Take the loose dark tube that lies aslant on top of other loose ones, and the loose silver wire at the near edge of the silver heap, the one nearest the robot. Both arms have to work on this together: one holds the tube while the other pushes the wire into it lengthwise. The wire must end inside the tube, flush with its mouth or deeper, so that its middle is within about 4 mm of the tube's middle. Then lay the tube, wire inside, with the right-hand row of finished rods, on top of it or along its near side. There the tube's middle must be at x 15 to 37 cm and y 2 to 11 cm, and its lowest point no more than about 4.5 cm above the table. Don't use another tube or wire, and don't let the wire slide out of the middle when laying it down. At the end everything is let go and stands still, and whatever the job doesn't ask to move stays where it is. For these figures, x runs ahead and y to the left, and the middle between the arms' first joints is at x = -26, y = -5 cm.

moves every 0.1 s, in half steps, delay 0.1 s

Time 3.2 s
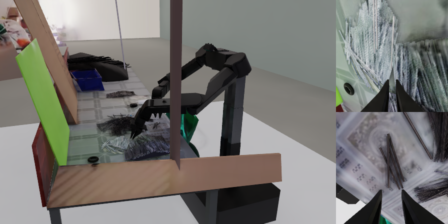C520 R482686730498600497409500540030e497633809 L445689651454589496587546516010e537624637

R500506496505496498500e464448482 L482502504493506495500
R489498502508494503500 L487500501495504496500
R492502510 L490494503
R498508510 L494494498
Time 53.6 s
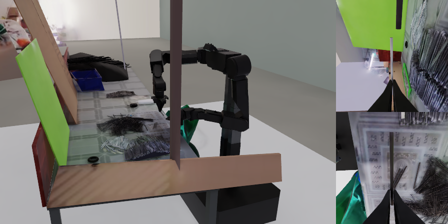C520 R487668711501600500405501470005e479585781 L497666671411502455502600501001e615678678

R491496501 L497510508
R494496500 L498508506
R496498500 L499504504
hold
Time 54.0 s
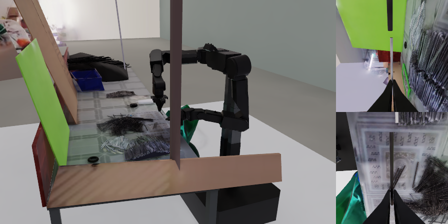C520 R486667711501600499404500471005e479584781 L496667672410503456503600501001e615678678

hold
hold
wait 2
R501502498498502499495
R501504498
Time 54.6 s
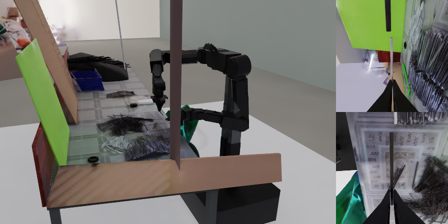C520 R486667711500600500404500471005e479584781 L496667672410503456503600501001e615678678

R501506498498504499495
R501506498
R504506500
R504506500
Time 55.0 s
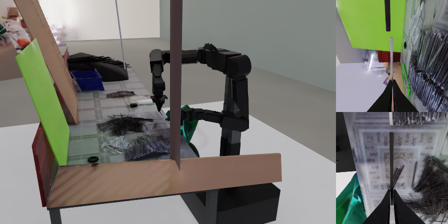C520 R485667710500600499404500473005e479584781 L496667672410503456503600501001e615678678

R504506500
R504506500
R504506500
R503504499
R503504499
R503504499
R504504500
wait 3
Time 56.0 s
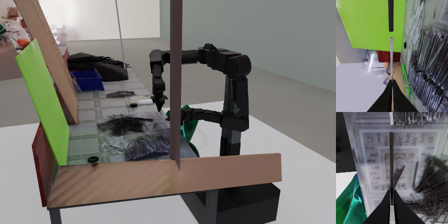C520 R485668710500600499404500473005e479585781 L496667672410503456503600501001e615678678

hold
hold
R503500499
R503500497
R503500497
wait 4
R501498498
R502498494
R503498492
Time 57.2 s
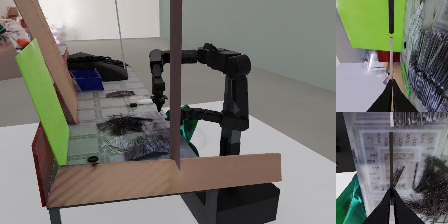C520 R486668710500600499404500473005e479585780 L496667672410503456503600501001e615678678

R500498494
R499498497
hold
hold
